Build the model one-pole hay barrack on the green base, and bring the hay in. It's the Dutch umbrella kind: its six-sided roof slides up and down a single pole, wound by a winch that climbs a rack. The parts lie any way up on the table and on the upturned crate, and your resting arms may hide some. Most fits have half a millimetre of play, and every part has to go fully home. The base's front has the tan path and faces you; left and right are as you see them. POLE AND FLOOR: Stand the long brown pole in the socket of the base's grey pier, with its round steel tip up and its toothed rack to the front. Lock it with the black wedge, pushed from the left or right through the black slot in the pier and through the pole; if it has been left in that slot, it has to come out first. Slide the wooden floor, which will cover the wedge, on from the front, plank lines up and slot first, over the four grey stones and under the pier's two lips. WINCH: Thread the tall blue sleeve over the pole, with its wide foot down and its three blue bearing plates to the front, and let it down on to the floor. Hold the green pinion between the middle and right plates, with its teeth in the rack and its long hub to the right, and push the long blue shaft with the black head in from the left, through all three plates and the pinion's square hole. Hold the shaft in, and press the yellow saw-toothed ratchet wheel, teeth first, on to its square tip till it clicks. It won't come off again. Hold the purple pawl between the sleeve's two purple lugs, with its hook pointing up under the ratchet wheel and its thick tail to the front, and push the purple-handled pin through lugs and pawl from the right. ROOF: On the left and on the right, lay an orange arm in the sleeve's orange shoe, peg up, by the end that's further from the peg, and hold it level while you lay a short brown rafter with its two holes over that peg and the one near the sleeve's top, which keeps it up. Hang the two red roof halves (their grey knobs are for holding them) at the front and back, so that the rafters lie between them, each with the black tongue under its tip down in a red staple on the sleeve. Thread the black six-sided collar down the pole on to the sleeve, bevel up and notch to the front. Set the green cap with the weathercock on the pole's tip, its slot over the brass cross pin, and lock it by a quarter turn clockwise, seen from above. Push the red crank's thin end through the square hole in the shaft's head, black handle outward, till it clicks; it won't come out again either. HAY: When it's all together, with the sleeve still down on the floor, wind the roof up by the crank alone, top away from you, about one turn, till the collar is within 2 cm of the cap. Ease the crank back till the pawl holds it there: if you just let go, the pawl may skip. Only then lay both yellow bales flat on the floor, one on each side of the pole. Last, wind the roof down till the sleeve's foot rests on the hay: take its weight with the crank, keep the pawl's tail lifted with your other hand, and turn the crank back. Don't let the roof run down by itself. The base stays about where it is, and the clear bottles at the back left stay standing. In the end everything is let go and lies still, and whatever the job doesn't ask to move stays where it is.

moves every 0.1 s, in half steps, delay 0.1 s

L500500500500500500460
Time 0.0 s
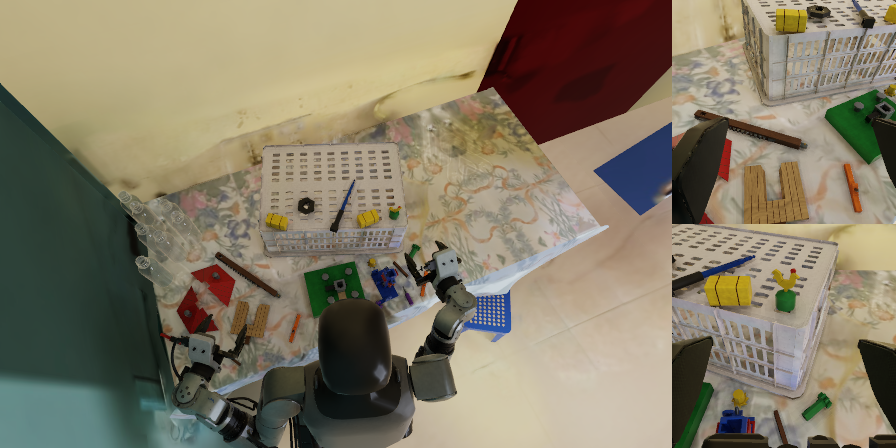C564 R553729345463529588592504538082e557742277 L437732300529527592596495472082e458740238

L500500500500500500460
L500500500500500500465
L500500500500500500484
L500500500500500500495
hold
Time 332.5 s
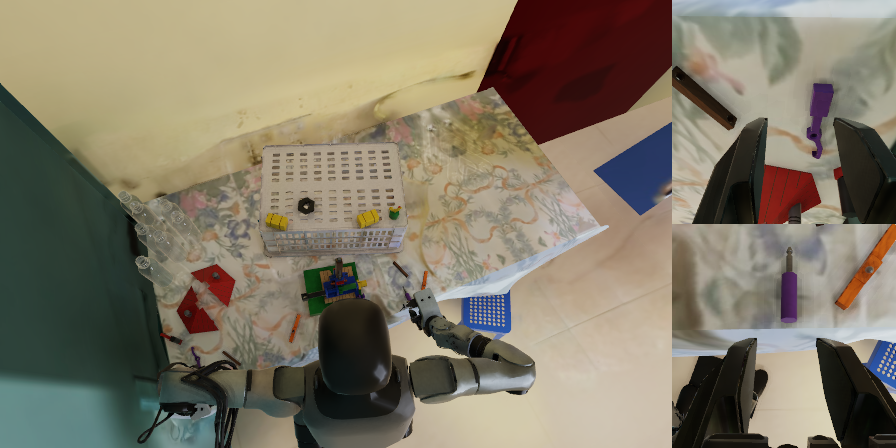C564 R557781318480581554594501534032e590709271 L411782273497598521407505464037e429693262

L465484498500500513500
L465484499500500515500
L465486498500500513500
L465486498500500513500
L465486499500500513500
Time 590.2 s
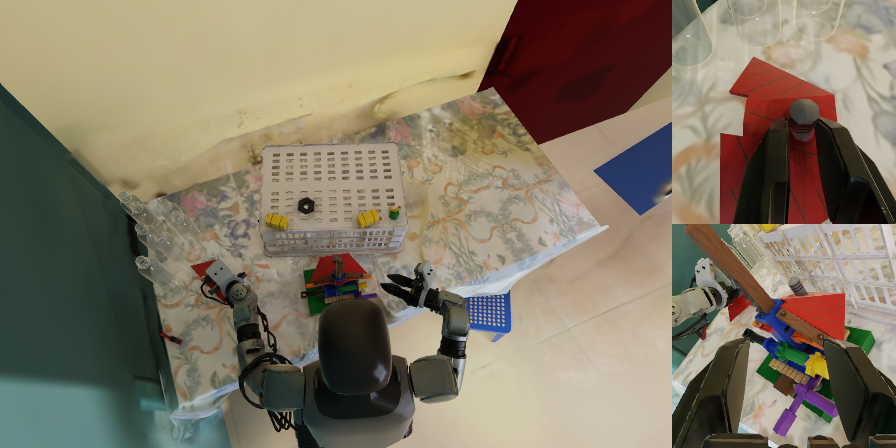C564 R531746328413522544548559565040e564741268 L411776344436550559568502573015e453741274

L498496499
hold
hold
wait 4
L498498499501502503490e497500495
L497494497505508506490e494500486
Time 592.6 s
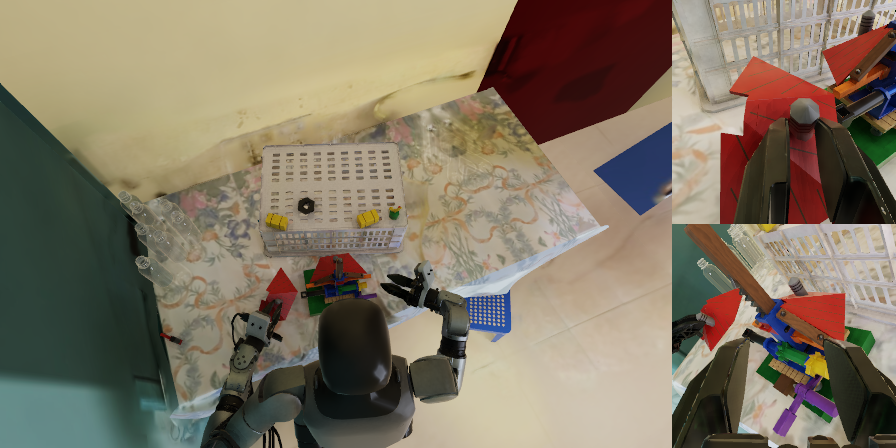C564 R531746328413522544548559565040e564741268 L467756314546524586588499453015e441723235

L551478457501524490490e500480487
L526490477500512494490e500490492
L507500490
L502504492
L500506494
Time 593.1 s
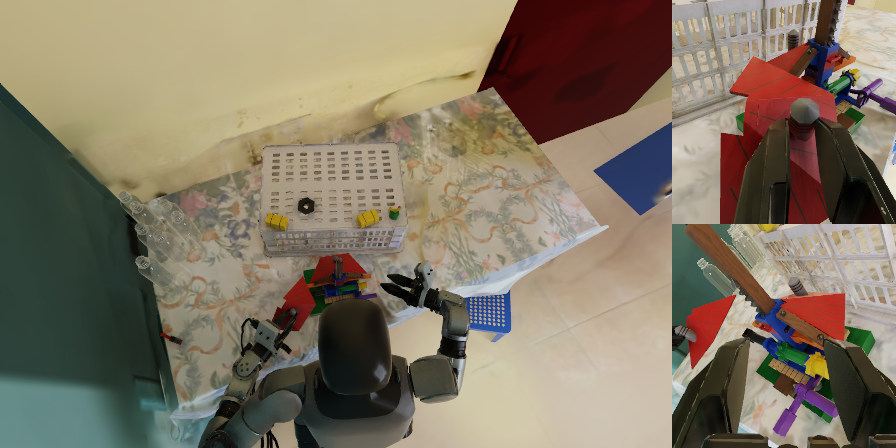C564 R531746328413522544548559565040e564741268 L473752309556520580582496443015e441719232

L500506494
L498506493
L497506495
L497506495
L497506495
L497506495
L497506495
L497506495
L497506495
L497506495
L497504497
L499502497
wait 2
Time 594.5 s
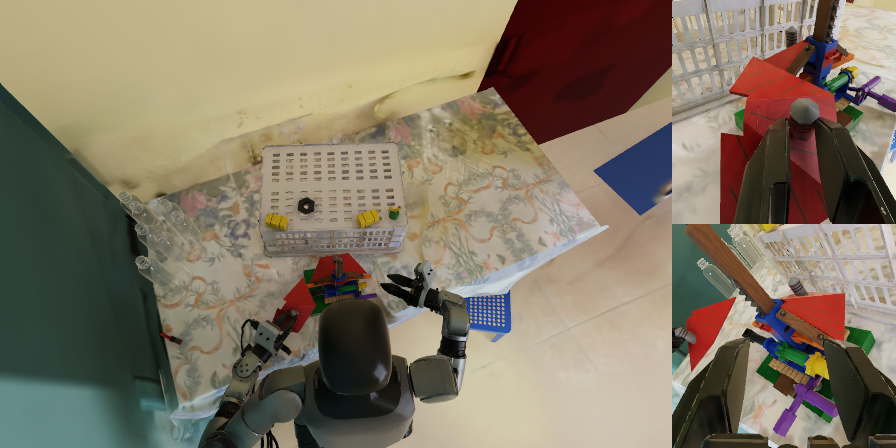C564 R531746328413522544548559565040e564741268 L473753308556521580582495443015e440720234

L536504492499520497490e497508510
L606508468497562497490e489522534
L654514435494598498490e480532557
L635516422493594502490e483524553
L572514443493554502490e491512529
L525508472495520503490
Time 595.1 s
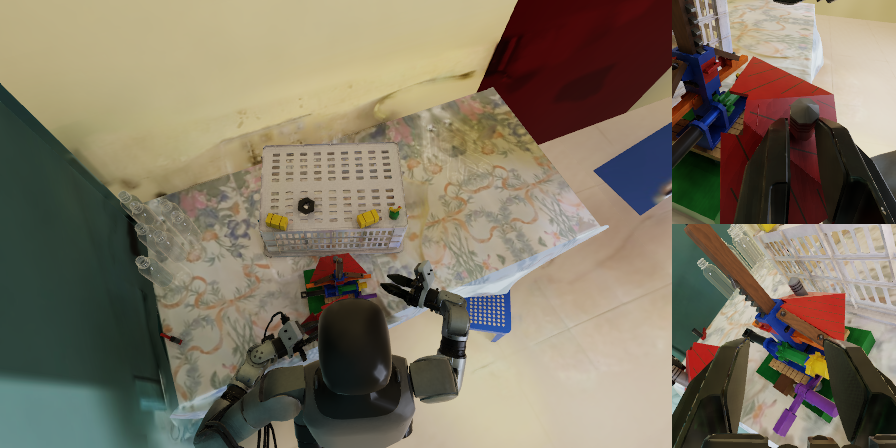C564 R531746328413522544548559565040e564741268 L495754299589521541543493410015e438724240

L507502490497506501490
L506500495
L505500497
L504498499
L503498499
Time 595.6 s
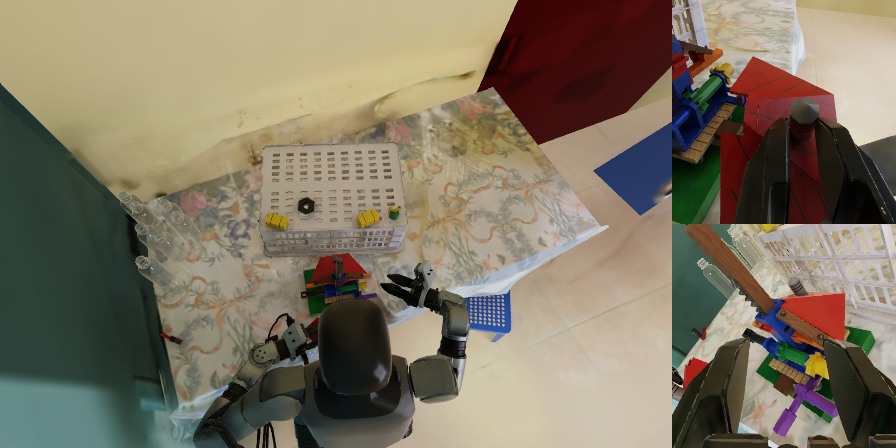C564 R531746328413522544548559565040e564741268 L496755298589523539542492410015e438724242

L503496499
L503496499
L502496501
L504498501
L502498501
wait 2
L503498503e501504504
L507500511501504503490e500508513
L511504520501508504490e499516525
L516508528500512508490e499522537
L518510535497512510490e500524546
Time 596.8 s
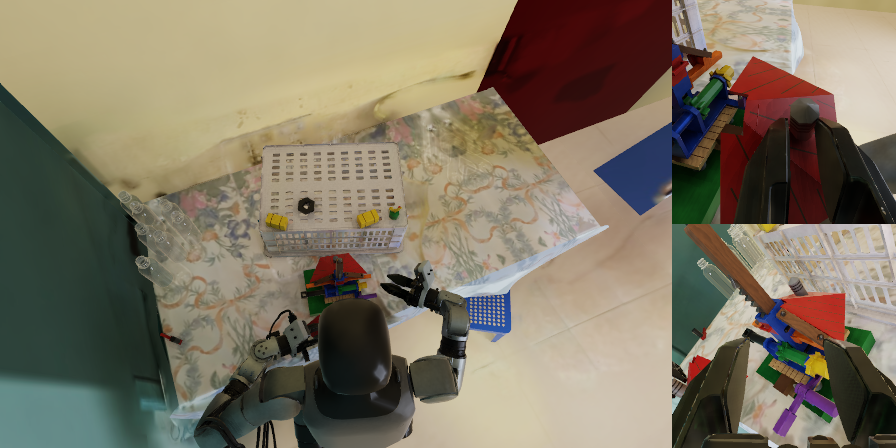C564 R531746328413522544548559565040e564741268 L498755301590524535538494408015e438726246

L517512541494514513490e499524556
L518510543493514517490e501522565
L517506547494514519490e501516570
L517502545493514521490e503512572
L514496544495514522490e505506573
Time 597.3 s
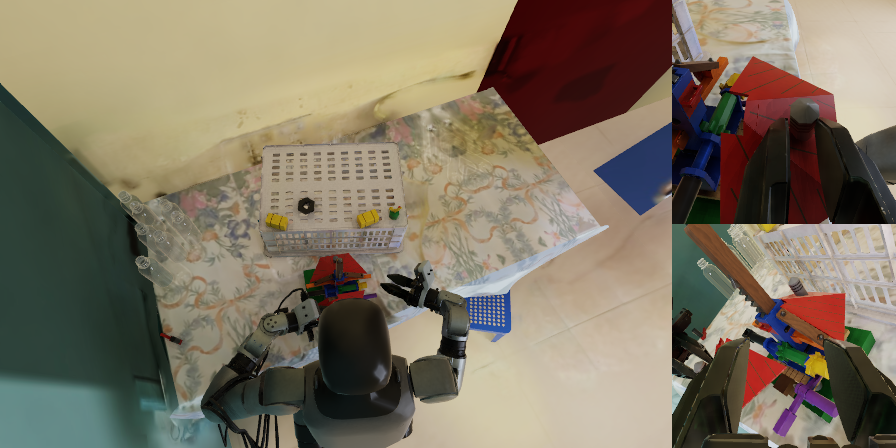C564 R531746328413522544548559565040e564741268 L502755312590536524527498404015e438730259

L510496541493512521490e506500569
L508492536496508520490e506494563
L505492531497506518490e505492552
L501492523498504514490e505492539
L501492517498502508490e502494526
